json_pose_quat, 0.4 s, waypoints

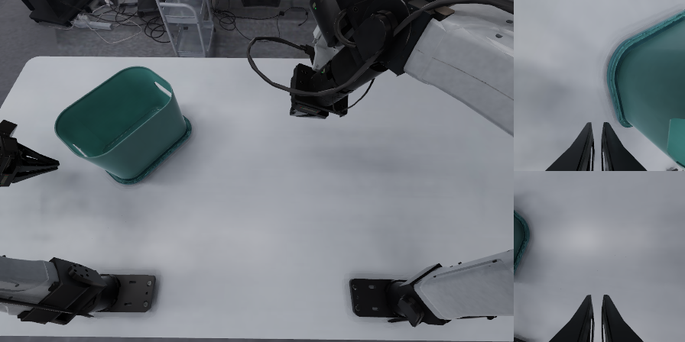R 348 -84 190, 24 34 -91, -2 -94 -35, 10. L 267 479 79, 31 -46 -83, 47 -69 55, 10. Camera 56 -8 555, 39 1 -92, 2 -100 0
{"right": {"position": [0.348, -0.084, 0.190], "rotation": [0.177, -0.977, 0.029, -0.119], "gripper": 0.010}, "left": {"position": [0.267, 0.479, 0.079], "rotation": [0.276, 0.915, 0.283, 0.085], "gripper": 0.010}}

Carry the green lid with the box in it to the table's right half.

{"right": {"position": [0.367, 0.041, 0.129], "rotation": [0.259, -0.957, 0.107, -0.069], "gripper": 0.009}, "left": {"position": [0.276, 0.475, 0.077], "rotation": [0.309, 0.898, 0.296, 0.099]}}
